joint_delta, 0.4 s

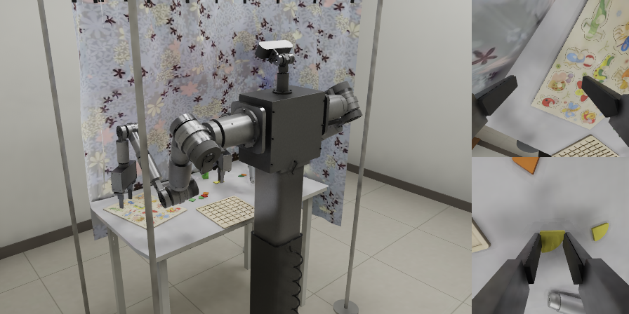R joints 146 -101 -114 -63 16 115 -42, 476 -83 53, 4 4 -100, 95 -30 3, 23. L joints -119 -101 92 -105 14 133 -38, 467 428 100, 3 2 -100, 65 -76 0, 80. Camera -1029 1088 868, 72 -61 -34, -64 -76 0

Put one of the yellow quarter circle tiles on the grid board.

R470512322373657542599489
